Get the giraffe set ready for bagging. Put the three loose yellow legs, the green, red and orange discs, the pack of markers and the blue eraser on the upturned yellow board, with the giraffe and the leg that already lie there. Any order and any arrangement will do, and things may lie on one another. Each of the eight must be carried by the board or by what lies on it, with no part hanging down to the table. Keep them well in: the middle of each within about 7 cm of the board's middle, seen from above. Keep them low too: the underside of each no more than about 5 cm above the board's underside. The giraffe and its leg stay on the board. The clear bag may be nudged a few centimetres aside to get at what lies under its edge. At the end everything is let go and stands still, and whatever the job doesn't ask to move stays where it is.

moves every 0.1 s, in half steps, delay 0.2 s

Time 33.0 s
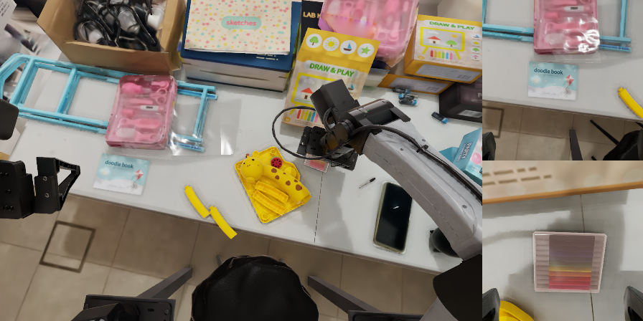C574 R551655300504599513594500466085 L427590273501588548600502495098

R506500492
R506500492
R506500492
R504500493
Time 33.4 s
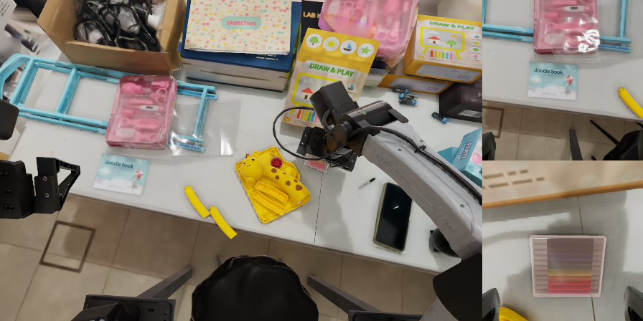C574 R552656300505599513593500464085 L427590273501588548600502495098

R503496497
R502492500
R500492500
R498492500
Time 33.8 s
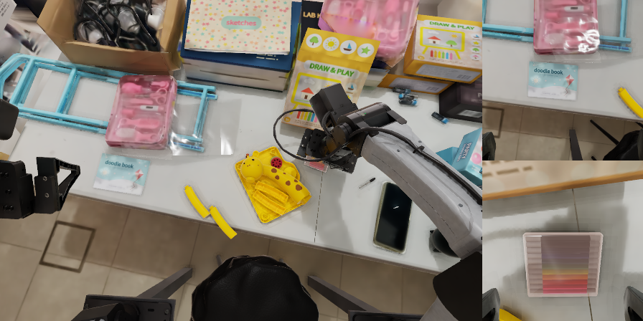C574 R552657299506599511593499464085 L427590273501588548600502495098

R498490500
R498490500
R498490500
R498490500
R498490500
R498492500
R498492500
hold
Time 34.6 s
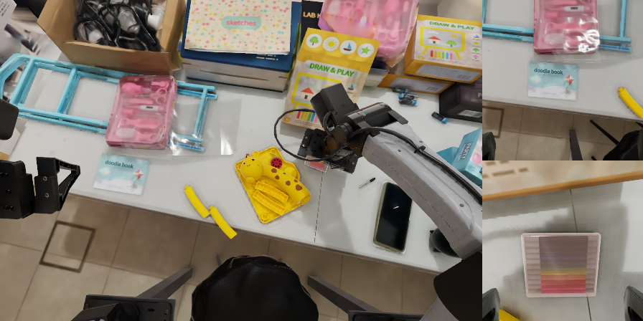C574 R552657299506599512593499463085 L427590273501588548600502495098

hold
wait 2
R500516500
R501530498498502500500
R503544495
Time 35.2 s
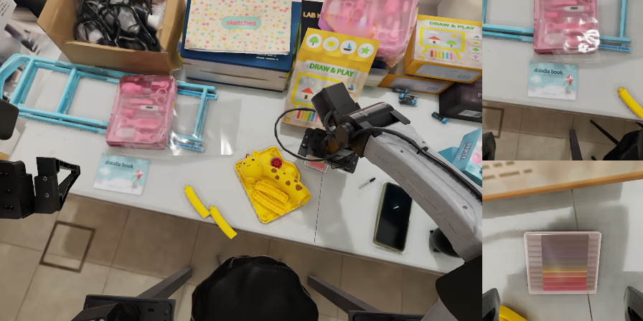C574 R552656299505599512593500463085 L427590273501588548600502495098

R503552495498504499500
R503552495
R502552493495502497500
R502542493493502498500
